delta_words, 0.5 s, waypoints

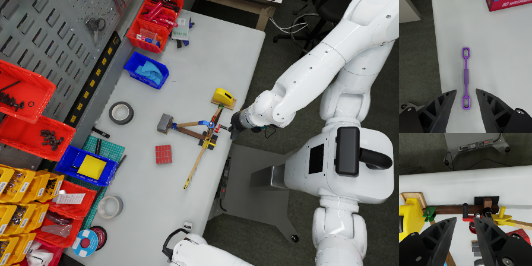R 129 842 263, -32 94 12, -40 -2 -92, 24. L -76 900 -254, -15 94 -31, -88 1 48, 28. Camera 966, 0 96 27, 100 0 0

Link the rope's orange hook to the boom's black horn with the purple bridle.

R open 1 L left 8 down 53 near 16 tipaway 0 close 1
